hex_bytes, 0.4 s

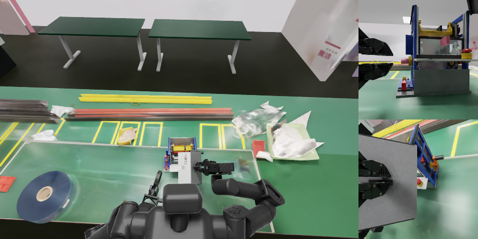R 124 1008 448, -44 81 40, 1 44 -90, 12. L -133 1207 496, 25 2 97, 0 100 -2, 18. Camera 1324, 1 77 64, 100 -1 0

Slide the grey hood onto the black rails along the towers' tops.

6657988BB80893A476FFF800800800800800800D3C
